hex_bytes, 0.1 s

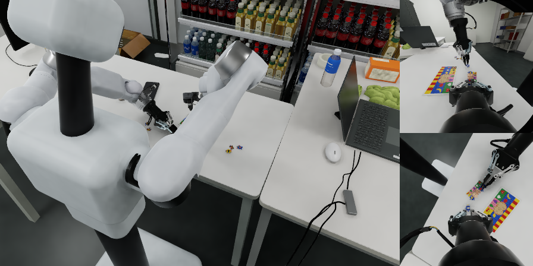R -1 953 889, -11 99 -9, -6 8 99, 14. L -99 968 945, 71 50 -50, -58 0 -81, 8. Camera 978, 0 71 70, 100 0 0

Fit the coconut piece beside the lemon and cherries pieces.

82781581181882172EDED800800800800800800E82
